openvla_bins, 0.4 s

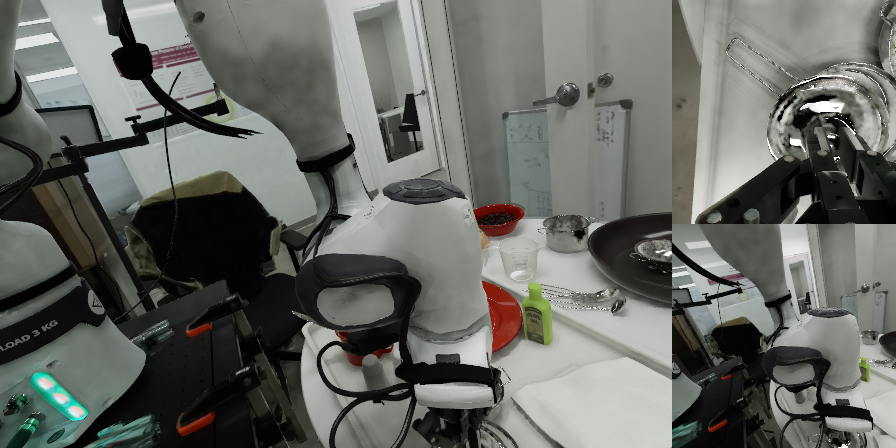R 164 275 413, 25 90 35, 82 -39 42, 14. Camera 507, -28 -90 -34

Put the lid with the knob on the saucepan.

131 135 134 128 128 128 0
